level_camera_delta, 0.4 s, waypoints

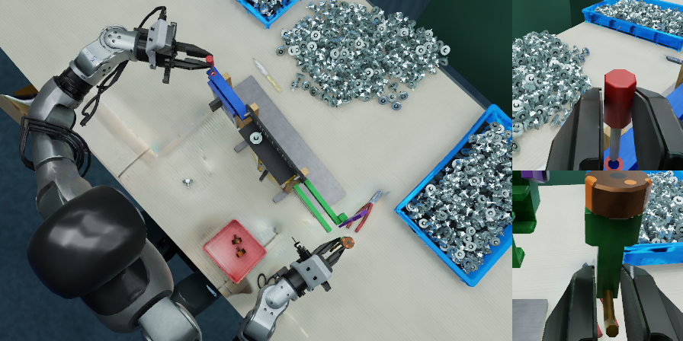R 168 855 -13, 79 16 60, 60 1 -80, 11. L -96 765 343, 98 15 -14, -14 1 -99, 13. Camera 1013, 0 99 16, 100 0 0

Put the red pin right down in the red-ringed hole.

R501501500501500499489 L500510500500501501487
